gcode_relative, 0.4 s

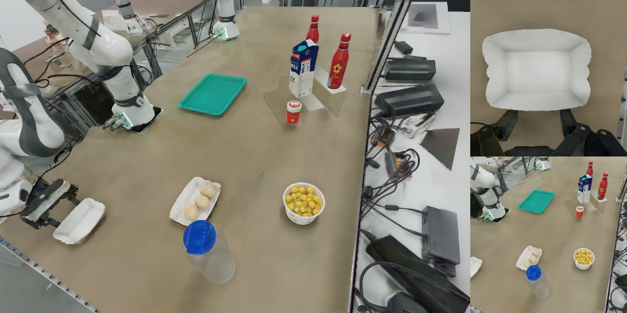R 513 124 23, 0 0 -100, 100 2 0, 65. Camera 539 841 642, -55 -34 -76, -41 91 -11

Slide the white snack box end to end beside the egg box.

G91 G1 X-1.8 Y41.3 Z-0.2
